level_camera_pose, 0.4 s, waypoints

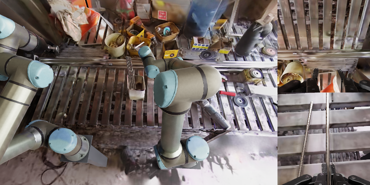R 181 961 643, 45 89 -5, -13 1 -99, 7. L -415 587 550, 1 87 49, -100 -1 4, 33. Camera 1014, 1 87 49, 100 -1 0
R545740411545589495487501401007 L396647387501587549400499504033

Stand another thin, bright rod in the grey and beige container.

R529705409523597499467507406000 L396647387501587549400499504034
